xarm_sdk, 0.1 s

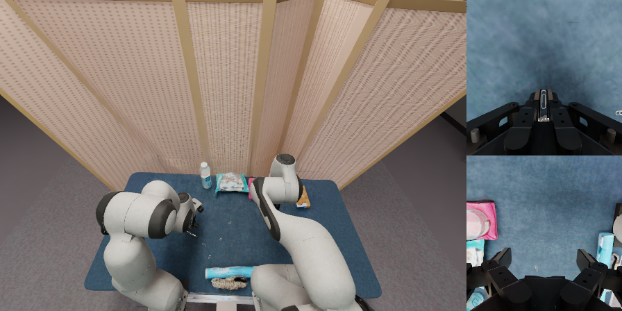R 337 -253 324, 1 -1 -100, -100 -1 -1, 85. L 341 183 30, 0 0 -100, -61 -79 0, 7. Camera -119 -44 1171, 67 -2 -74, -1 -100 2
right.set_servo_cartesian([336.5, -253.1, 324.3, -179.7, -0.7, -89.7])
right.set_gripper_position(849)
left.set_servo_cartesian([341.2, 183.3, 30.2, 179.9, 0.2, -37.5])
left.set_gripper_position(71)

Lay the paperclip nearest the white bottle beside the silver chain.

left.set_servo_cartesian([339.9, 182.2, 26.2, 179.7, 0.4, -37.0])
left.set_gripper_position(0)
